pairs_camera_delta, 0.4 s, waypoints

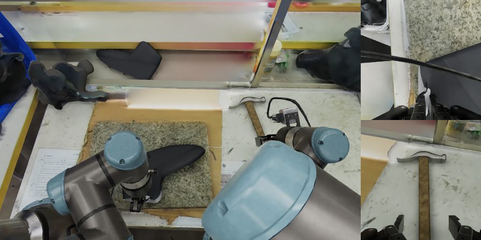R 294 57 883, -8 1 100, 98 -17 8, 71. L -109 217 781, -1 52 85, 9 -85 52, 9. Camera 859, 0 -52 -85

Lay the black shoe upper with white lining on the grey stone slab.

R: position x=+0 y=+0 z=+0 grip=-1 | L: position x=-1 y=+1 z=+0 rotation rx=+0.0 ry=+0.0 rz=-0.1 grip=+40
